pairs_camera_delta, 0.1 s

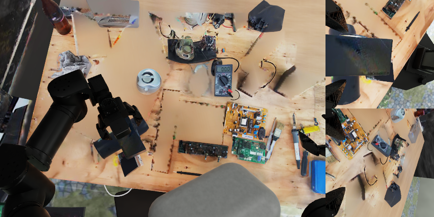R 473 45 1037, -43 -52 74, 84 -54 11, 92. L -129 86 1112, 18 55 81, -88 46 -11, 92. Camera 1202, 0 -23 -97

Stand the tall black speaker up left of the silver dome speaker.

L: position x=+2 y=+5 z=+6 rotation rx=-0.1 ry=+0.1 rz=+0.2
